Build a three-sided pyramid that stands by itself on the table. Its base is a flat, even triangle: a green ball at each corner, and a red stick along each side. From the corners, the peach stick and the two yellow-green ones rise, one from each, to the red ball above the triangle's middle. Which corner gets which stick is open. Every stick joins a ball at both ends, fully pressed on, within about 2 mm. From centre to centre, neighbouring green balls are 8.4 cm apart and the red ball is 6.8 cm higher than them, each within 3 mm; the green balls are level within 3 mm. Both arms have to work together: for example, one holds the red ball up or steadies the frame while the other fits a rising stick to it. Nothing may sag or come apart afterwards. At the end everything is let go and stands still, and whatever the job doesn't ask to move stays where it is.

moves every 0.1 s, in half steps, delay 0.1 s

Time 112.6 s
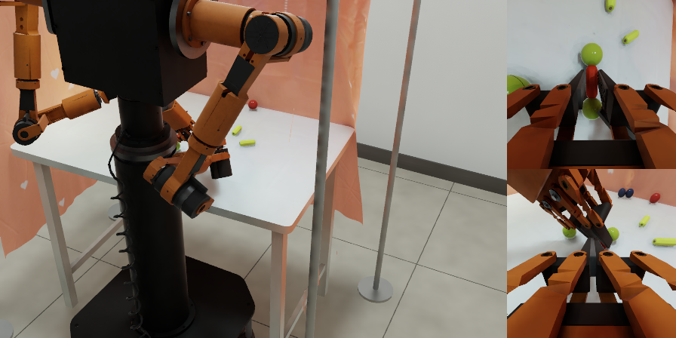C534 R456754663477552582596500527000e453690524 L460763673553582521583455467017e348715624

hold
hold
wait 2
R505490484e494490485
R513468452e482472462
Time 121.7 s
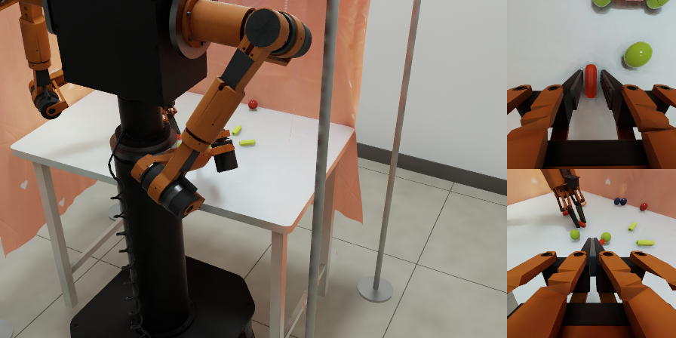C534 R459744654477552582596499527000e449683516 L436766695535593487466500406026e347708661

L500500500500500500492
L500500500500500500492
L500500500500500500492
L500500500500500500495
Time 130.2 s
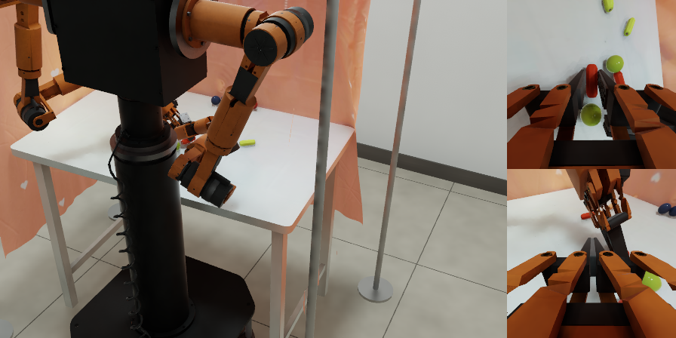C534 R438754679455553572585499553000e463699543 L449763687562577487555445437017e340711647

R500538500e502502508
R502520499e500500504
R502506499
R501504497
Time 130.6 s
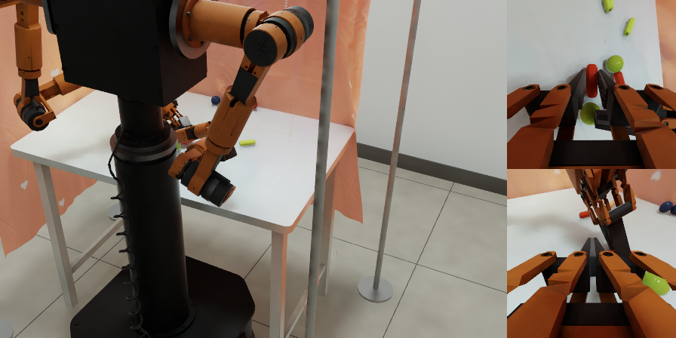C534 R438757680456551573585499552000e463699544 L449763687562577487555445437017e340711647

R499504498
R501506497
R501506497
R501504497
R501506497
R501506497
R501504497
R501504497
R501506497
R501506497
R501504497
R501504497 L498502501
R501506497 L496502502
R501506497
R501504497 L497502499
R501504497 L496502497
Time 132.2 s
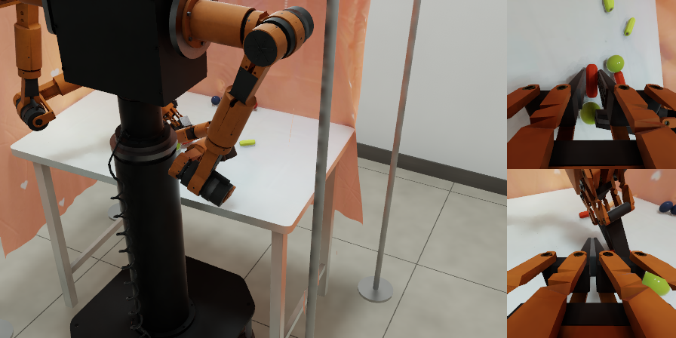C534 R438757680456551573585499552000e463699544 L448764687562577487555445437017e339711647

R501506497 L496500497
R499506498 L496500497
R501506497 L496502497
R501504497 L496502497
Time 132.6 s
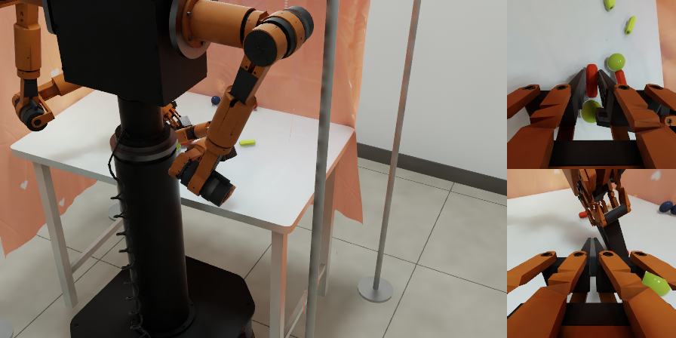C534 R438757680456551573585499552000e463699544 L448764686562577488555445437017e339711646

R500504496 L496500497
R501506497 L496500497
R501506497 L496502497
R501504497 L495502496
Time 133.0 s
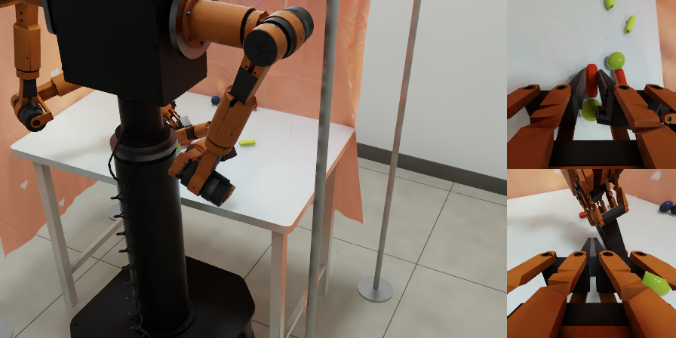C534 R437757680455551573585500552000e463699544 L447764686562577488555445437017e338711646

R501504497 L495502496
R501506497 L498500496
R501506497
R501504497
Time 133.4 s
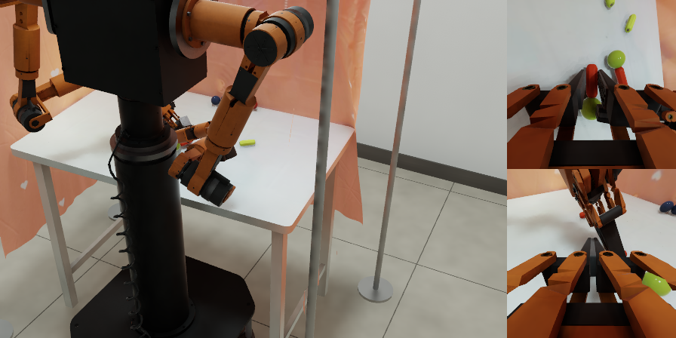C534 R437757680455551573585500552000e463699544 L447764686562577488555445437017e337711645

R501504497
R501506497
R501506497
R501504497
R501504497
R501506497
R501506497
R502504499
R501504497
R501506497
R501506497
R501504497 L500498504
R501504497 L502496508
R501506497 L501496506
R502506499
R502504499
R503504496
R501506497
R501506497
R501506497
R501504497
R501504497
R501506497
R502506499
R502504499
R503504496
R503506496
R501506497
R501504497
R501504497
R502492499e502500499
R502472499e500500496
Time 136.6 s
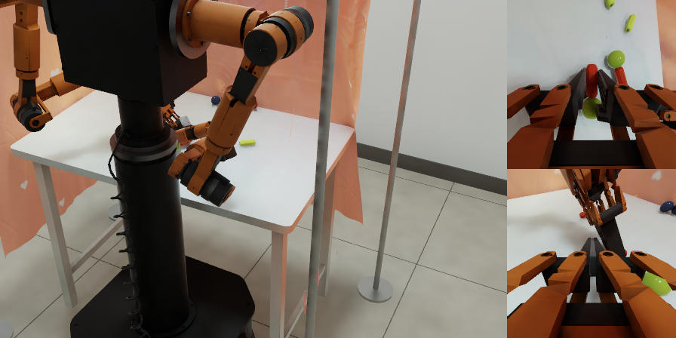C534 R437757679455552573585499552000e463699543 L447764686562577487555445437017e337711646

R501466497e497500495
R499482498e498500496
hold
hold
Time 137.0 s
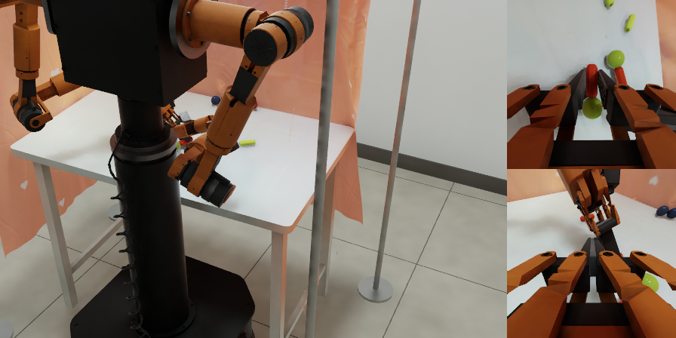C534 R438753679456552573585499552000e462699542 L447764686562577487555445437017e337711646

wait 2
R509494491e497498490
R532482467502506504500e482488466
R563472435500514504500e466474436
R582470407499516503500e457460419
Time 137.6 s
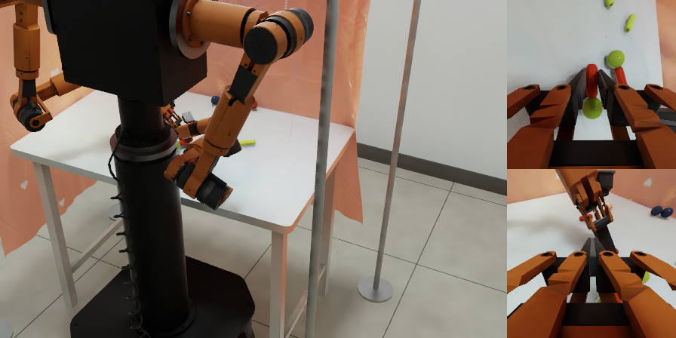C534 R445749672458551575587500548000e459696536 L447764686562577487555445437017e337711646

R587470395500514500500e455454420
R577474403497514499500e462456432
R549484434496508497500e477468456
R517494473e491486482
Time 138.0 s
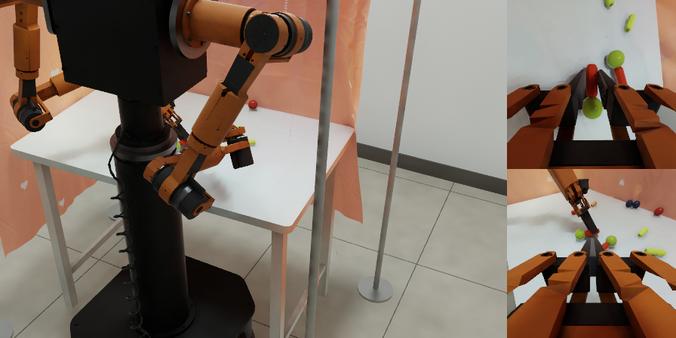C534 R460744653465553578591500541000e453689523 L447764686562577487555445437017e337711646

R502502495
hold
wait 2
L505498493504514500500
L508494485507528501500
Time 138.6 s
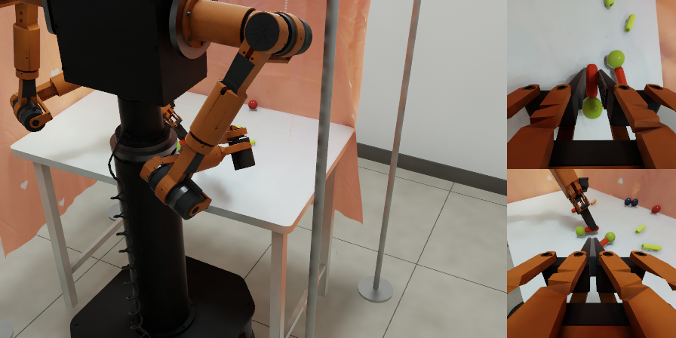C534 R460744653465553577591500541000e452688521 L447763686562577486553446434017e338711648

L508492485510532502500
L507492487510532502500
L507494487510532502500
L507492487510532502500
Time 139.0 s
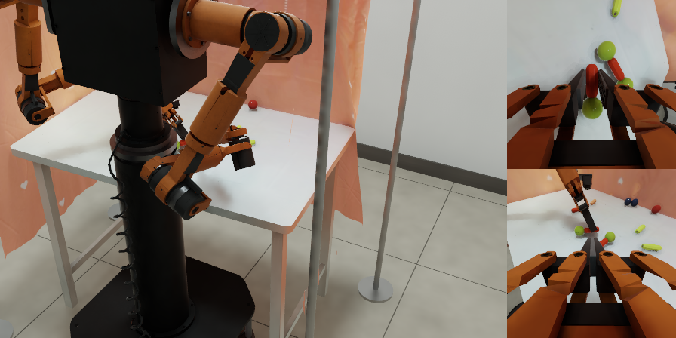C534 R460744653465553577591500541000e452688521 L449762682556579477535452420017e339709657

L506494486510532502500
L504494486509534500500
L503496485509534500500
L501498486510532502500
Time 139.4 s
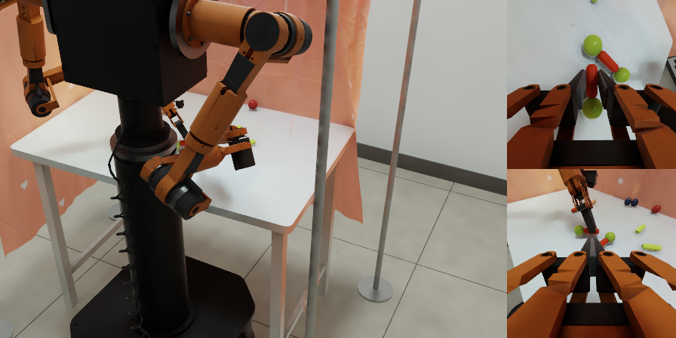C534 R460744653465553577591500541000e452688521 L449761679550581470514458410017e342706666

L501500484510532502500
L501500484510532502500
L501498484509532500500
L501498486507530501500
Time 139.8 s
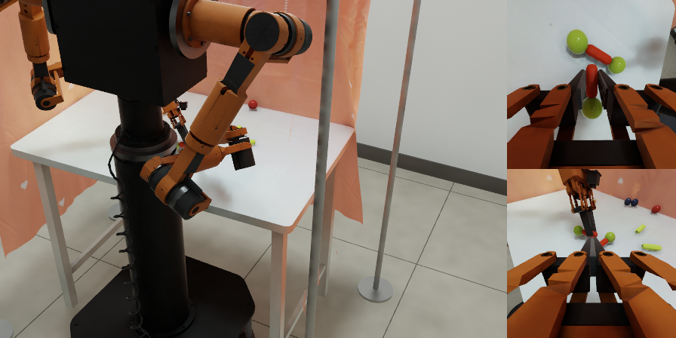C534 R460744653465553577591500541000e452688521 L449761675541584465492465407017e346703673

L502500490505518502500
L501500493505518502500
L499502489507524501500
L500500491506520499500
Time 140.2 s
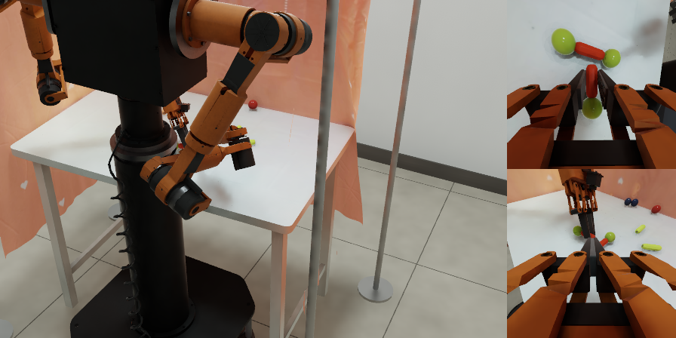C534 R460744653465553577591500541000e452688521 L449761673534586463477469408017e349701677

L497502490504518500500
L495504491505518502500
L498502492505516502500
L499502494504514500500
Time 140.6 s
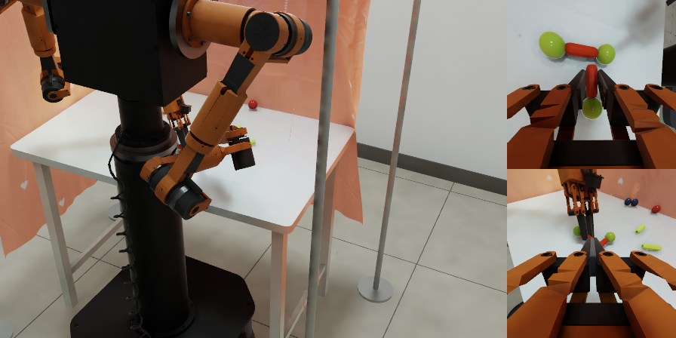C534 R460744653466553577591500541000e452688521 L448762671529588462465472410017e352699679

L499502494504514500500
L497502495504512500500
L497502495503512501500
L497502495503510501500
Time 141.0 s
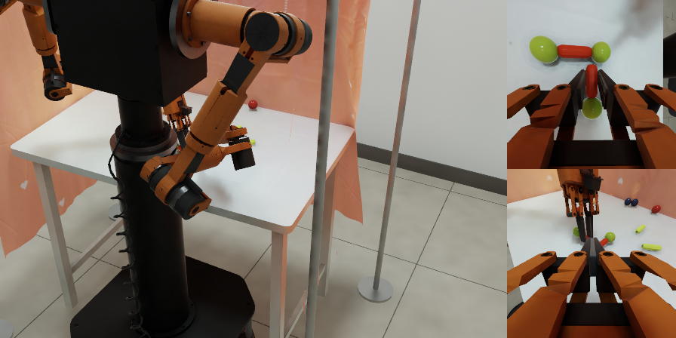C534 R460744653466553577591500541000e452688521 L448763670525589462457475413017e353698680

L500502496502510499500
L498502496502510499500
L499500498503506501500
L500500496503506501500e511506490
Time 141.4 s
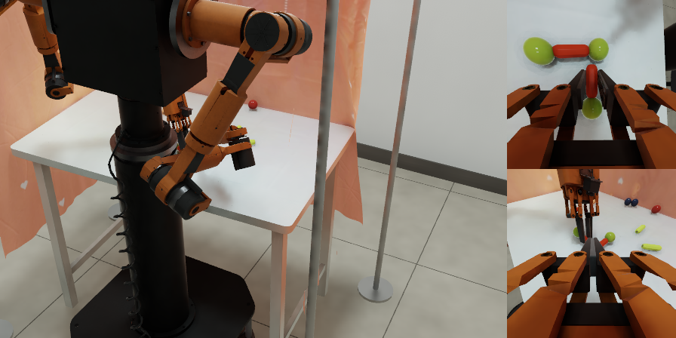C534 R460744653466553577591500541000e452688521 L447763669522590462451476416017e355698681

L498502496503508501500e512506489
L498502496502508499500
L498502496502510499500
L498502496503510501500
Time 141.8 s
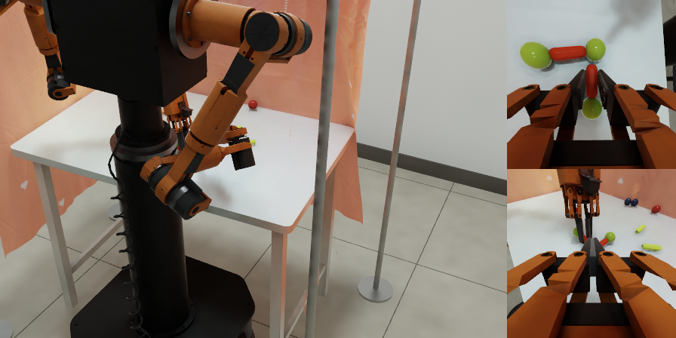C534 R460744653466553577591500541000e452688521 L447763668520590462446478419017e357698680

L497502495503508501500
L498502496503508501500e512506489
L499502498503506501500e510508485
hold
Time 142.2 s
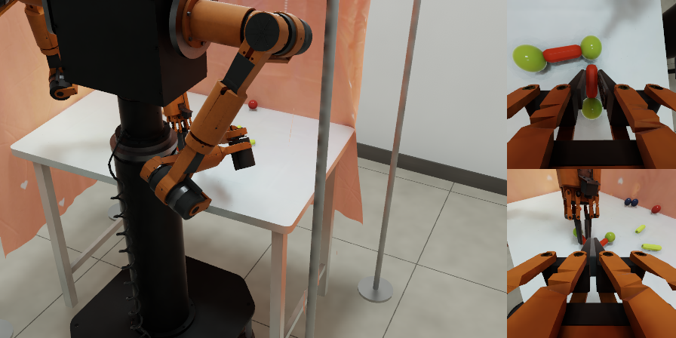C534 R460744653466553577591500541000e452688522 L447763667517591463441479422017e358698680

hold
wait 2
R496512514e504506507
R484538542e514520527
R473554564e522528542
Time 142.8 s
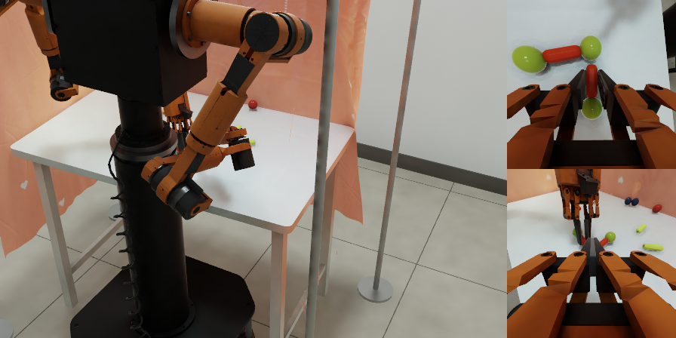C534 R459748656465553577591500541000e453690524 L447763667517591463441479422017e359699679

R479544554e520524537
R491518525e508510516
R498502505
hold
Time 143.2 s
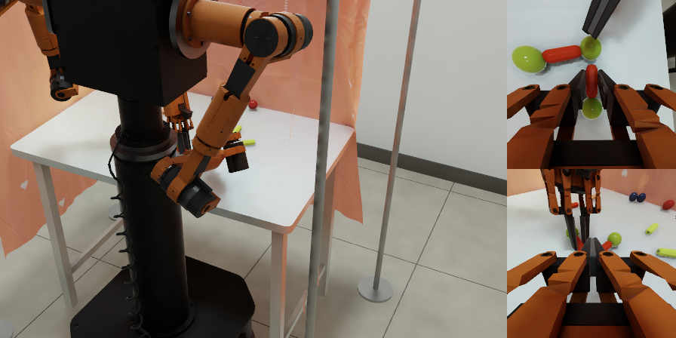C534 R456754663466553578591500541000e456693529 L447763667517591463441479422017e359699679

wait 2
R500512500e501500502
R500534500e503504505
R500536500e504504507
R500518500e502502504
